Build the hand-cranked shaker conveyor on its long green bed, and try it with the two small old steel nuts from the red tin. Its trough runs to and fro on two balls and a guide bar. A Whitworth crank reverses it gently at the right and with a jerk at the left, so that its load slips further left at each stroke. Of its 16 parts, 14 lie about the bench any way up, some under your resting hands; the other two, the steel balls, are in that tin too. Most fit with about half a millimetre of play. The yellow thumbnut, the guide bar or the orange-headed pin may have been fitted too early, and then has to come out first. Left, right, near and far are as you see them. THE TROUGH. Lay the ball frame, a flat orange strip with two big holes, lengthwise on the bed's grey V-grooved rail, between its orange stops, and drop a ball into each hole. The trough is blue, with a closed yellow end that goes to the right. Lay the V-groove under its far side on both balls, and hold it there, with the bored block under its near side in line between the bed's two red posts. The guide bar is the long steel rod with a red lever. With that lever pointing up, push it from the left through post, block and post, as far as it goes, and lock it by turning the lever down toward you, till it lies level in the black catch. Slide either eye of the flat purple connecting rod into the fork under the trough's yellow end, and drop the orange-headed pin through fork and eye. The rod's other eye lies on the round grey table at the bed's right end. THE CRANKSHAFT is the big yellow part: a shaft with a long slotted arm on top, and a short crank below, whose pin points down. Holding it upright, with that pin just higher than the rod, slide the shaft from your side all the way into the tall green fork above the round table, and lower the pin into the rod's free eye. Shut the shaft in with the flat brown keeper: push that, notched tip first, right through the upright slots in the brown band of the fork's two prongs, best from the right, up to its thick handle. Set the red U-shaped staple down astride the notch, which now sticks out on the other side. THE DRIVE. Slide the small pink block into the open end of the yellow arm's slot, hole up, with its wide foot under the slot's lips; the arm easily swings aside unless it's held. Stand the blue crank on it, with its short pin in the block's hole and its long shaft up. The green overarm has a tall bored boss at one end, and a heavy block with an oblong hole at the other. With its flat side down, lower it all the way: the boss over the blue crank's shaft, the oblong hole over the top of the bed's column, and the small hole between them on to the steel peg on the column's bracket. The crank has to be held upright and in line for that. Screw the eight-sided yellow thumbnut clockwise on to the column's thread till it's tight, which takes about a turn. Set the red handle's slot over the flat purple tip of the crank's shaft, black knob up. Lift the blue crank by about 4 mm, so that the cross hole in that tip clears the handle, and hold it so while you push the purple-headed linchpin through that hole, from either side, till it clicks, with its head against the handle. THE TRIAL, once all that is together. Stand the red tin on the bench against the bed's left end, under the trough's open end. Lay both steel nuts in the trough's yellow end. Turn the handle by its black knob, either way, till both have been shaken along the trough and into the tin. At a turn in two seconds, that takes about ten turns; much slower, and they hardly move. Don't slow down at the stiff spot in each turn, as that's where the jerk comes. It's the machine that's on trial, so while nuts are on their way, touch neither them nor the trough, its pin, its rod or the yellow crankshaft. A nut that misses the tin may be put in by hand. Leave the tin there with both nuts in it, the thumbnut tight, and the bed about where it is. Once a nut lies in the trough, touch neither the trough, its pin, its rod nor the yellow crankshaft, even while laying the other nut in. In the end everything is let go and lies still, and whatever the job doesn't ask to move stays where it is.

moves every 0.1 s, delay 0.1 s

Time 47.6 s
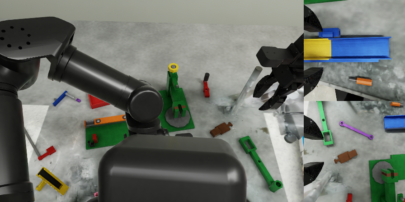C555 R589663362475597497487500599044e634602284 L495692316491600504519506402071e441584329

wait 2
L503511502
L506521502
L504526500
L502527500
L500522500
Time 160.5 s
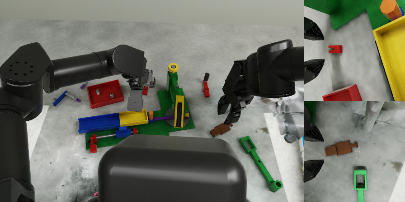C555 R565689363498600497533498406035e604570309 L495698411506586550401500512039e433609329

R475528482507484487500e460504521
R481520485506487491500e469504514
R488512489503491495500e481503508
R495506494501496498500e492502503
R498502498
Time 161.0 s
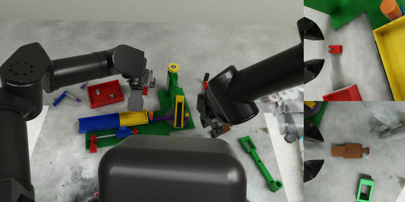C555 R556699357515598509552500415035e588571318 L495698411506586550401500512039e433609329

R499501498
R499501498
R500501498
R500501498
R500501498
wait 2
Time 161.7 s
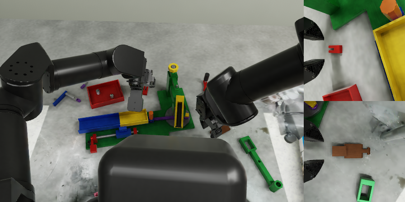C555 R556699357515598509553500415035e588571319 L495698411506586550401500512039e433609329

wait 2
R502505502500500500509
R505511503500500500509
R508513505500500500507
R507511504
R506511504
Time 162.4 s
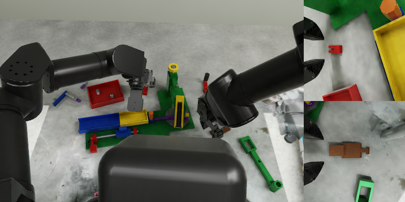C555 R558704358515598509553499415043e588574320 L495698411506586550401500512039e433609329

R505513504
R505514504
R504511503e505513503
R503511503e505513503
R502513502
